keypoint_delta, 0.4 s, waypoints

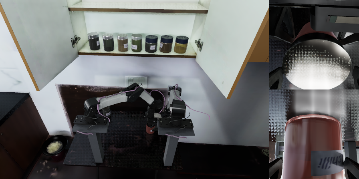R 162 1082 934, -82 57 -6, 6 -1 -100, 77. L 136 1024 929, 0 100 1, 12 1 -99, 89. Camera 1141, 0 58 81, 100 0 0

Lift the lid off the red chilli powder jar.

R500500500503500459497500541 L505508501502500498500499506
